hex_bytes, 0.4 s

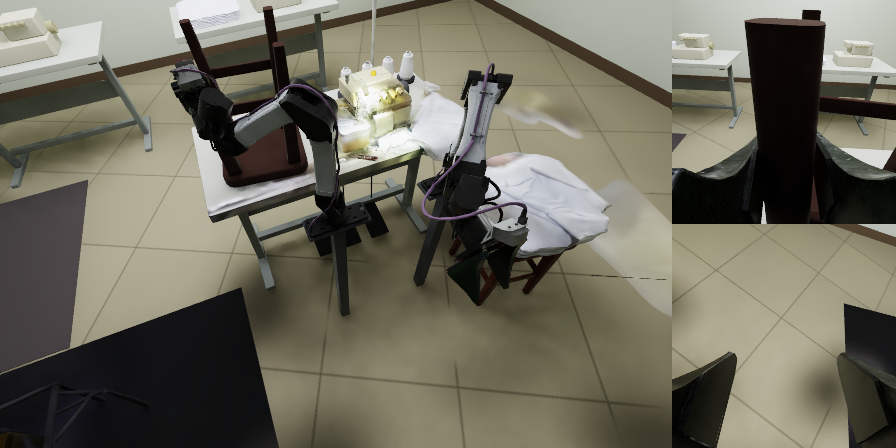R 289 643 304, 39 28 -88, -86 -25 -45, 87. L -425 477 862, -39 -32 86, 92 -5 40, 35. Camera 844, -4 80 60, 100 5 0

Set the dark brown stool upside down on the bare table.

8008008008008008000007F382A8087E17FC803014
